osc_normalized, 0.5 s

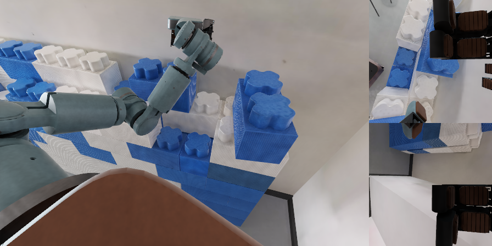R 386 -328 975, 50 5 -87, -87 9 -49, 144, tips -80 -43 124, -125 -203 92, -100 -217 87, -14 -81 61, 5 -92 52. L 607 404 1214, -6 -6 -100, 56 83 -8, 122, tips -78 55 118, -106 189 104, -83 205 98, -12 83 61, 8 92 53. Base. Head 36 45. Camera 48 33 1490, 57 43 -70, 59 -81 -1

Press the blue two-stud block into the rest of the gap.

[0.000, 0.000, 0.000, 0.000, 0.000, 0.000, -1.00, 0.000, 0.000, 0.000, 0.000, 0.000, 0.000, 0.000, 0.000, 0.000, 0.000, 0.000, 0.000, 0.000, 0.000, 0.000, 0.000, 0.000, 0.000, 0.000, 0.000, 0.000, -0.68, 0.000, 0.000, 0.000, 0.000, 0.000, 0.000, 0.000, 0.000, 0.000, 0.000, 0.000, 0.000, 0.000, 0.000, 0.000, -0.043, -0.043, -0.080, 0.000, 0.000]
